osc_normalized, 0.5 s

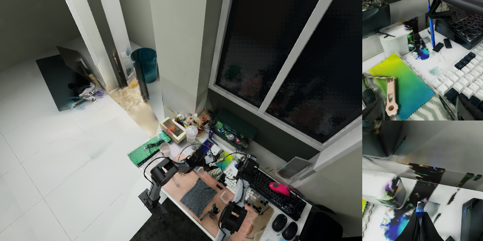R 637 -49 92, 73 21 -65, 27 -96 0, 5. L 481 104 109, 75 -55 -37, -59 -81 0, 64. Camera -39 -81 1301, 41 42 -81, 71 -70 0

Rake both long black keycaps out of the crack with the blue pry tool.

[-0.035, -0.122, 0.460, 0.037, -0.114, -0.089, 1.00, 0.000, 0.000, 0.000, 0.000, 0.000, 0.000, -0.29]
